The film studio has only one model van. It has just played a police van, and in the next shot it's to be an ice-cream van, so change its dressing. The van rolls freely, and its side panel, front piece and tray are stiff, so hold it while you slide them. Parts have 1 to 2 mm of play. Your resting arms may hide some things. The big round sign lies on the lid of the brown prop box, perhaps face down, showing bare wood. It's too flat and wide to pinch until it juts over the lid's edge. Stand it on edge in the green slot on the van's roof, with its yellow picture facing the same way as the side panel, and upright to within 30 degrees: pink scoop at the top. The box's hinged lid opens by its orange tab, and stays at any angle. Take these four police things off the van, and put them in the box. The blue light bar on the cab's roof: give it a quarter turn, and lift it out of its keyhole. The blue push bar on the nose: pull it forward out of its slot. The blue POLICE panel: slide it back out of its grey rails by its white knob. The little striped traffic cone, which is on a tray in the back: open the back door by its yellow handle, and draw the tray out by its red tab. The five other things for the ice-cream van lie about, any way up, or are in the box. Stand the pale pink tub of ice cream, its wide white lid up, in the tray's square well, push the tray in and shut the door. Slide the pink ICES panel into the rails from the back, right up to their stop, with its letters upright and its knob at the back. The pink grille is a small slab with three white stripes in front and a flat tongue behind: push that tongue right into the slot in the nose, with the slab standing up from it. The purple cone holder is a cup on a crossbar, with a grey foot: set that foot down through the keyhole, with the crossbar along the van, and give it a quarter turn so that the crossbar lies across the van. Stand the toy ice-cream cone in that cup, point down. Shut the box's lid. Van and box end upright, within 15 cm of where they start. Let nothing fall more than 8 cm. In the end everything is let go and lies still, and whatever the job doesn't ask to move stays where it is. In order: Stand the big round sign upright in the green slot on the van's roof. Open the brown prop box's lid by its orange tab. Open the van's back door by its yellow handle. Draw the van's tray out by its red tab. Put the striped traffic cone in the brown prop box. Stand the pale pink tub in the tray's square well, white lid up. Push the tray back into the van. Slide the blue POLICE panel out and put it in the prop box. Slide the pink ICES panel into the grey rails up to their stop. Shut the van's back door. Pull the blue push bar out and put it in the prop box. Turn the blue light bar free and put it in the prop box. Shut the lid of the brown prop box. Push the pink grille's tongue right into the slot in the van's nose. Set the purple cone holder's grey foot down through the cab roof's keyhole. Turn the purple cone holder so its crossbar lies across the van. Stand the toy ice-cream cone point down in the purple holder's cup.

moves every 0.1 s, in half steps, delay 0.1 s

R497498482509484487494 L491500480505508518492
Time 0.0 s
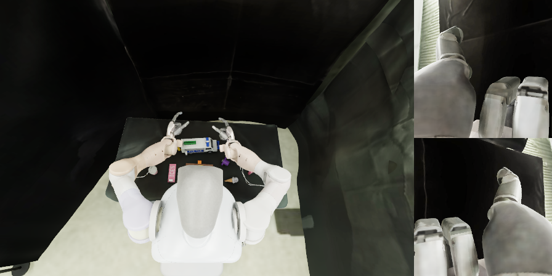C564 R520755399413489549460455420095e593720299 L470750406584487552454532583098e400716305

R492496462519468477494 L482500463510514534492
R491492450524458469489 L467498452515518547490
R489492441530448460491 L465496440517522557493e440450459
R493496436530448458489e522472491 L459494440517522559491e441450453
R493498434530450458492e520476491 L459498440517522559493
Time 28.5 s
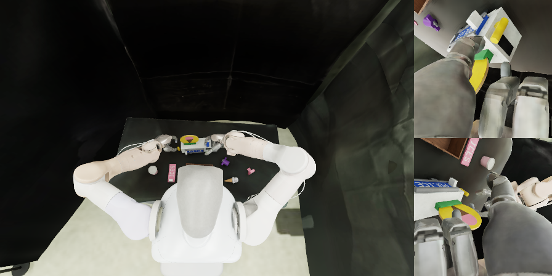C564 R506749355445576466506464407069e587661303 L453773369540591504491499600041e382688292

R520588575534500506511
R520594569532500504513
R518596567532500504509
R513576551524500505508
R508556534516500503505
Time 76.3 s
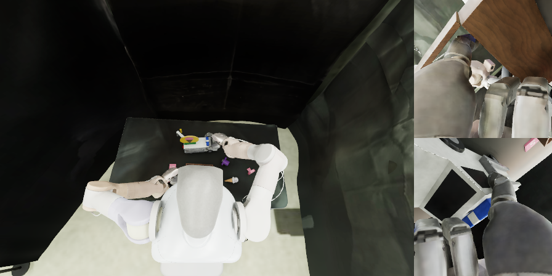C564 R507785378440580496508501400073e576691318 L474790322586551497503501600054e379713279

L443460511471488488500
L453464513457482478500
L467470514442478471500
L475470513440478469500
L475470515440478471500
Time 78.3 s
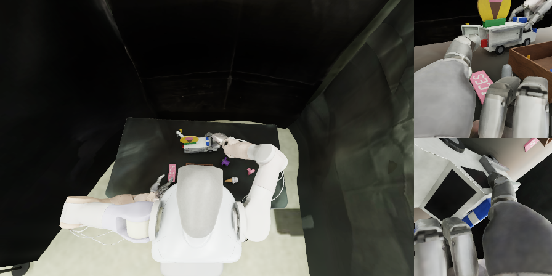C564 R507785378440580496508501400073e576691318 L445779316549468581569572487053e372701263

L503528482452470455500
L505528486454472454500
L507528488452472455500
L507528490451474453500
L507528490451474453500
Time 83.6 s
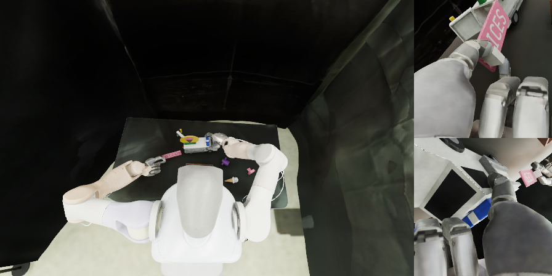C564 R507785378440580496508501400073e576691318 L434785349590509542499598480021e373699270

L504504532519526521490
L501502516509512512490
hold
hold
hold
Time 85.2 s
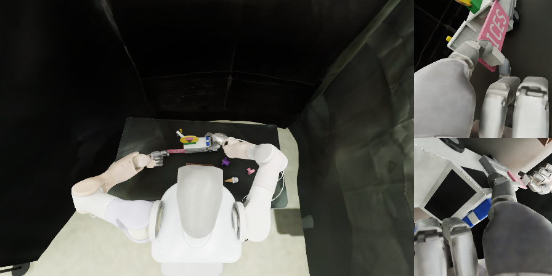C564 R507785378440580496508501400073e576691318 L440785358594516529485599494021e376702279

L508504504502500492490
L512506501502500492490e507500516
L512506501502500492490e507500516
L512504503502500492490
L514506501502500492490
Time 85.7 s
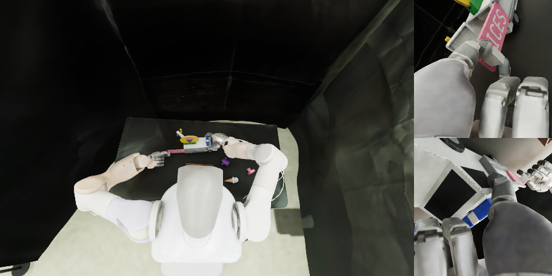C564 R507785378440580496508501400073e576691318 L441787358595510529491599495021e377703281

L516508501502500492490
L516508501502500492490
L510504499
hold
hold
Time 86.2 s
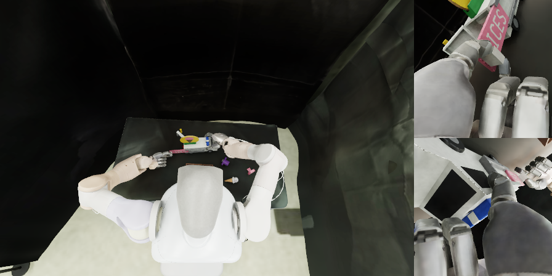C564 R507785378440580496508501400073e576691318 L444789358595505529496600496021e379706283

hold
L512500501
L522500503
L532502502
L540502504
L548500503
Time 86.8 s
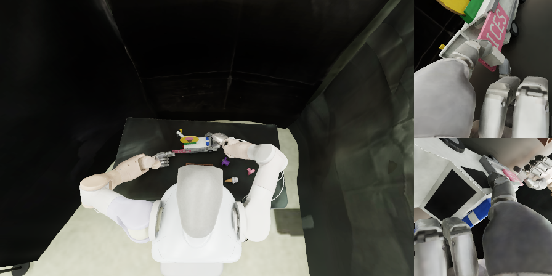C564 R507785378440580496508501400073e576691318 L450789359595505529496600496021e380707284

L550500505
L550500505
L550500505
L548500505
L546498504
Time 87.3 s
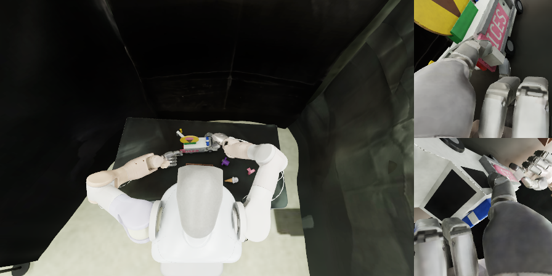C564 R507785378440580496508501400073e576691318 L463789360595505529496600496021e383710289

L536498504
L528500505
L520500503
L514500501
L508500502
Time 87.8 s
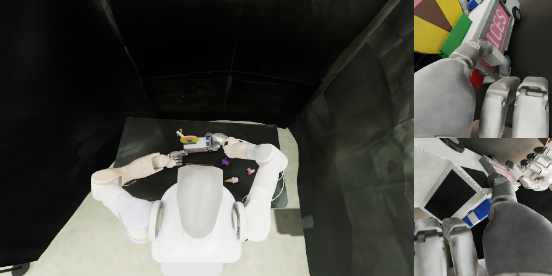C564 R507785378440580496508501400073e576691318 L471789361595505530496600496021e386712292

L504498500
hold
L504500500
L504500500
L504498498
L504498498
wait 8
L504500500500502500515
L504500500500502500515
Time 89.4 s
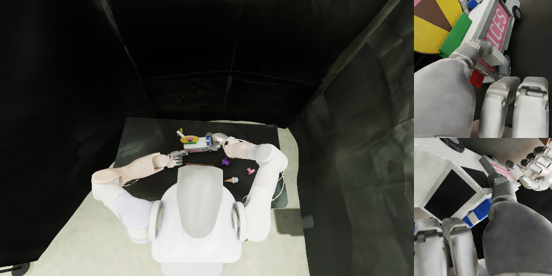C564 R508785379441580497507501400073e576691318 L471789361595505530496600496022e386712292

L504498498500500500510
hold
hold
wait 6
L480500495
L461498488
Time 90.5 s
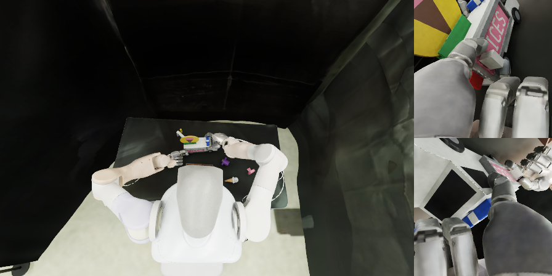C564 R507785378440580496508501400073e576691318 L471789361595505530496600496031e386711292

L442482493508510508500
L428466502519520515500
L435444527533534526500
L450428547542546534500
L455422552546546536494
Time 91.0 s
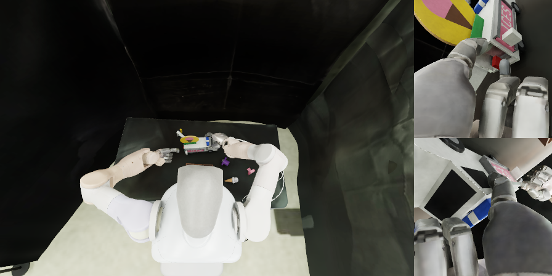C564 R507785378440580496508501400073e576691318 L456779363598516511482597518031e381703288

L455424550546546536494
L471438552542548538495
L487452553540548540500
L515472553538550542500
L535490552534550544500
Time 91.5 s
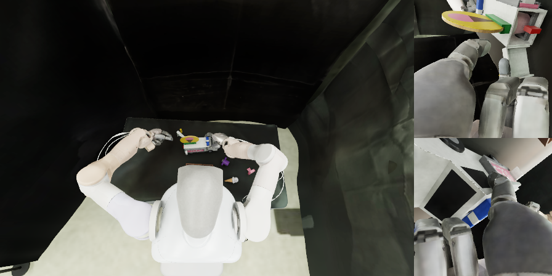C564 R507785378440580496508501400073e576691318 L447764376586549483470573562024e382695293

L551508551534550542493
L557520553534552540493
L559542549536556534495e582496568
L557558549538558528500e587508561
L555570547539560524500
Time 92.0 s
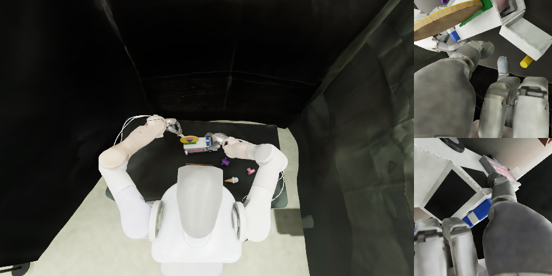C564 R507785378440580496508501400073e576691318 L460769393543586475493532595014e402694312

L554580545539562520500
L544564534529548514500
L533546522519534509500
L517524511510518505500
L508508500
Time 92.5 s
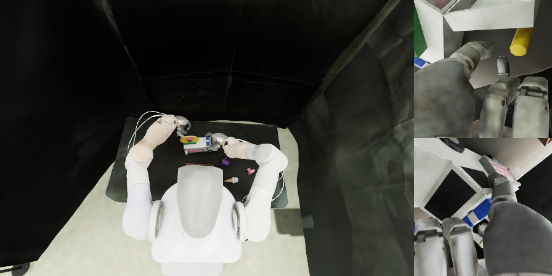C564 R507785378440580496508501400073e576691318 L471785403521597487532506595013e423703321

hold
hold
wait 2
L487500489
L475500479500498500500
L453498486
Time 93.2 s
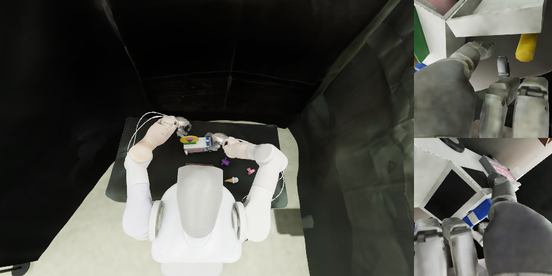C564 R507785378440580496508501400073e576691318 L470785401521597487533506594013e421703320

L441500491
L445500479
L454500464
L469500454
L483498445
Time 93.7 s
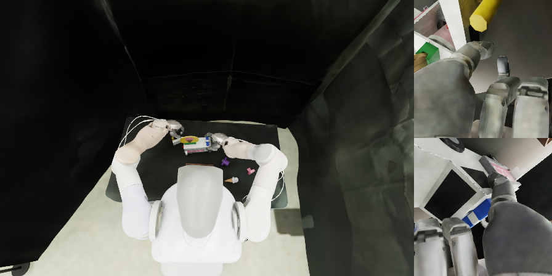C564 R507785378440580496508501400073e576691318 L458786394521597487533506594013e409699316

L492498456
L499498472
L501498486
hold
hold
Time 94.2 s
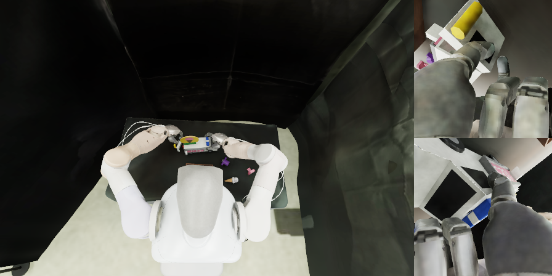C564 R507785378440580496508501400073e576691318 L457785385521597487532506594013e401695311

hold
L495500486
L493498472
L490498460
L487500453
L500500470
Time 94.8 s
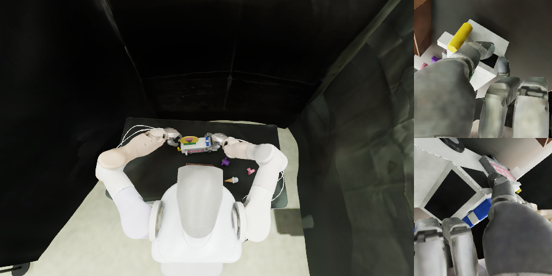C564 R507785378440580496509501400073e576691318 L455785379521597488532505595013e397693309

L513500483
L513500487
L511502489
L511502489
L511500489
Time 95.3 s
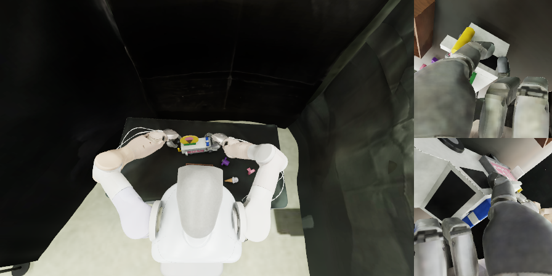C564 R507785378440580496509501400073e576691318 L454785377520597489530505595013e394692306

L509500489
L509502489
L509502489
L512500491
L512500491
L509502489
L509502489
L509500489
L509500489
L510502491
L510502491
R500500502500502500525 L495500488
R500500502500502500525 L479500487
R500500500500500500515 L477466479505492490512
L481430473513482481512
R512484499 L488434469509470472532
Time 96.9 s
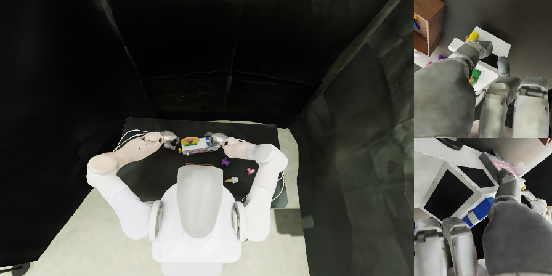C564 R507785378440580497507501400093e577690317 L452780373526596492528501596019e389691301

R524466501 L498448464504462466528
R555454511500498500493 L509492479498458464540
R579450516500496500493 L518528499492456464532
R589504517502496502487 L523536515491468476531
R589560517502496502489 L524534529495482488519
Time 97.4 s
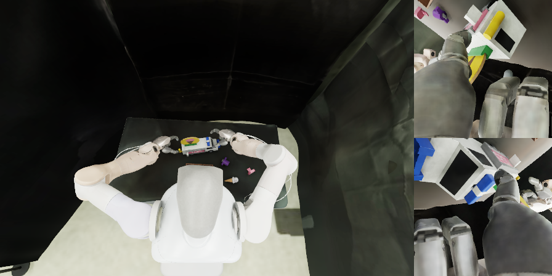C564 R521776381440580496510502401084e583685313 L454775369555583507491498600081e381693290

R562570505498496500493 L515518517498492496508
R538556502 L504504502
R516530499e506534494
R502508498e510514493
hold
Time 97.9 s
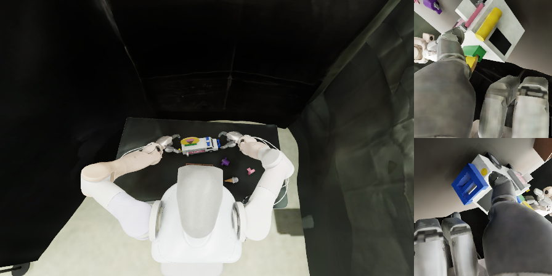C564 R533788383440580494512502401073e585697313 L456778372557582509485500599093e383696294

hold
hold
L514512497500498500500
L526524493500494500500
L528528495
L524530499
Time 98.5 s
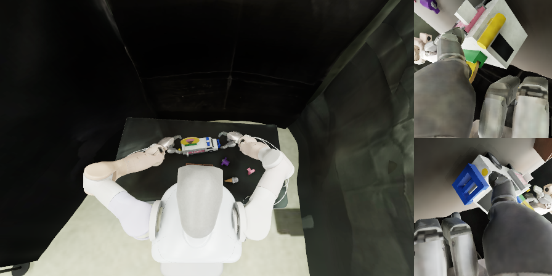C564 R533788383440580494512502401073e585697312 L459781371557582510482500598093e385698296

L516522501
L510512499
L504504500500498500460
L500502500500500500460
L500502500500500500483
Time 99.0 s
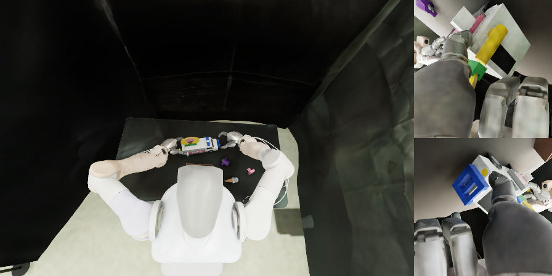C564 R533788383440580494512502401073e585698313 L463785371557582511482500598074e387700299

L500500500500500500484
L500500500500500500484
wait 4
R492514498500494500500
R484530497498490498500
R478534495498494498500
R478532497
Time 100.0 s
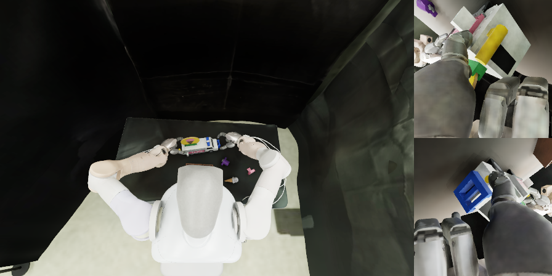C564 R531793382441580491516501401073e583701313 L463785371557582511482500598074e387700299

R484520499e498528496
R490510499e506520492
R498504500500500502460
R498502500500500500460
R498500498500500500461
